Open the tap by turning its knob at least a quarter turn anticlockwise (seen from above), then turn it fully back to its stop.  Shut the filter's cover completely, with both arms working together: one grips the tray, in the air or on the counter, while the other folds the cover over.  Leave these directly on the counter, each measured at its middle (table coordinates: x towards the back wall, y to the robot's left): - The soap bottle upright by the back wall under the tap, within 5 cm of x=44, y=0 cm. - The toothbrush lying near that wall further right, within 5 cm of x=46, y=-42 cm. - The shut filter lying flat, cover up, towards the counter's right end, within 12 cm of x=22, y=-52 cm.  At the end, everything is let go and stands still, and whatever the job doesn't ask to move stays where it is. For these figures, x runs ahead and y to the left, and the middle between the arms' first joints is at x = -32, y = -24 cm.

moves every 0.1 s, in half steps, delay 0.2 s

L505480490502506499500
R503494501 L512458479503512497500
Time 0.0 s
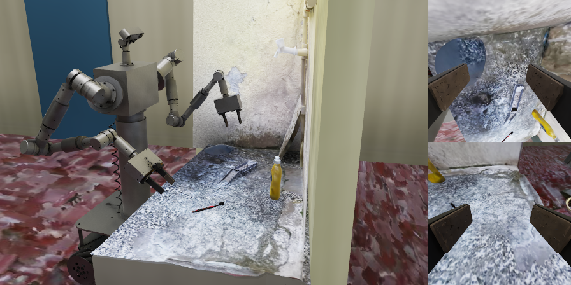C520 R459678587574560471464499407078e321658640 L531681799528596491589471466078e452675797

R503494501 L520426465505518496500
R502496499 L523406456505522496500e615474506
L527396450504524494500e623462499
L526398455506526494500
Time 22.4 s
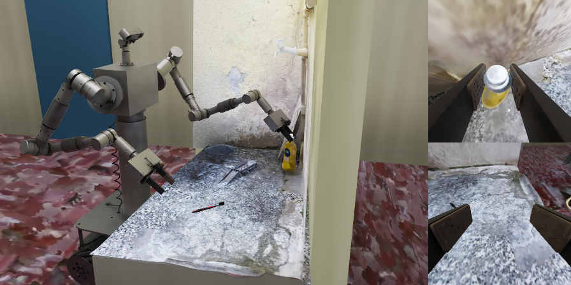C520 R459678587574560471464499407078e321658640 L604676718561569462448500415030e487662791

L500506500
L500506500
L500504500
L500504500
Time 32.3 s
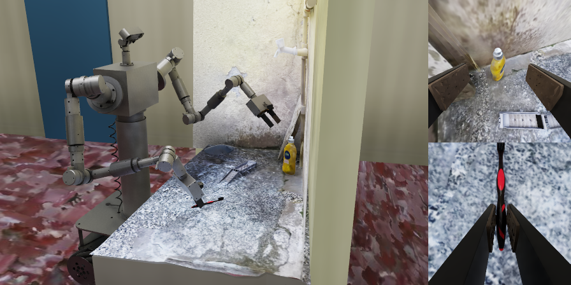C520 R489710617539589524549502413013e374673602 L583659730562568461447499415078e479668797

hold
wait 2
R509500495500504500500e507500502
R536504483500510500500e527502505
R574506469501520497500e557502512
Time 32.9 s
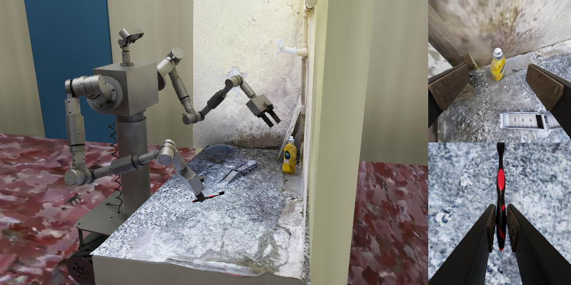C520 R490708616539589523548501413013e378673601 L583659730562568461447499415078e479668797

R605508461501528497500e581500518
R626508460501532497500e600494524
R638506466501536497500e613486532
R643506479502536499500e622476539
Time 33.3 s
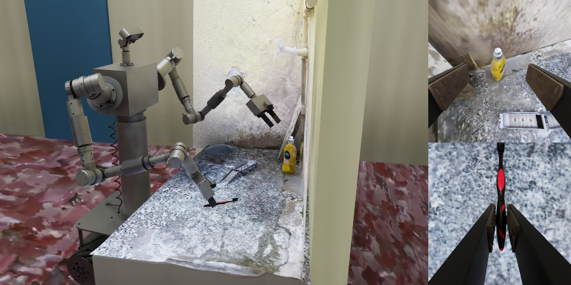C520 R510711608543589515531501405013e392672605 L583659730562568461447499415078e479668797

R642504498502532499500e624466545
R636500518502526499500e619458549
R623498535501522502500e612450552
R607494549499518503500e599448552
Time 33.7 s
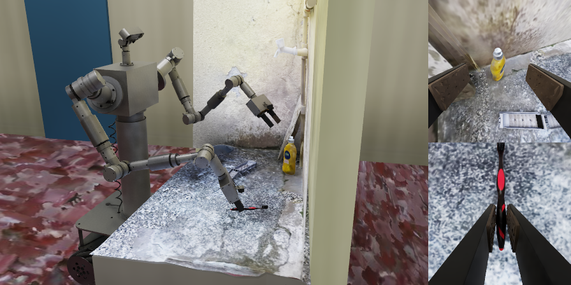C520 R539713606546589505506502400013e415666613 L583659730562568461447499415078e479668797

R590490557498512501500e583448547
R573490557498508501500e565454540
R551490548e547464532
R530492530e526478520
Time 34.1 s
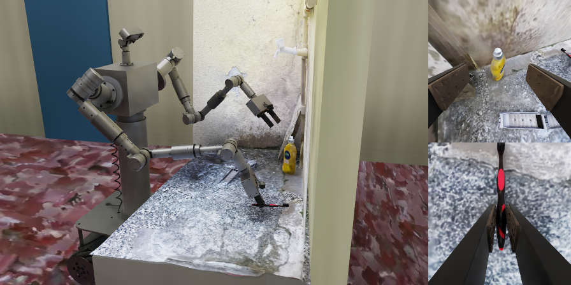C520 R558712616544590499495501400013e432657622 L583659730562568461447499415078e479668797

R511496513e509492507
hold
hold
hold
